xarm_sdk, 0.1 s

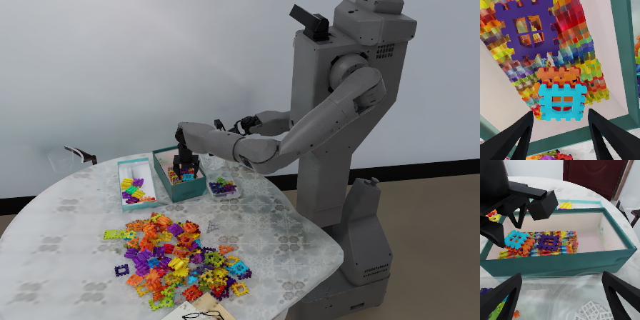R 449 -246 141, 93 -2 -37, -2 -100 0, 89. L 581 -135 92, 1 6 -100, -94 34 1, 61. Camera 942 1492 1309, -29 -77 -56, -94 35 0
right.set_servo_cartesian([449.3, -246.2, 141.0, -179.9, -68.0, -1.0])
right.set_gripper_position(843)
left.set_servo_cartesian([580.6, -135.0, 92.5, 179.3, 3.4, -109.9])
left.set_gripper_position(578)

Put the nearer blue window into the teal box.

left.set_servo_cartesian([580.9, -133.7, 102.8, 179.0, 3.6, -109.9])
left.set_gripper_position(585)
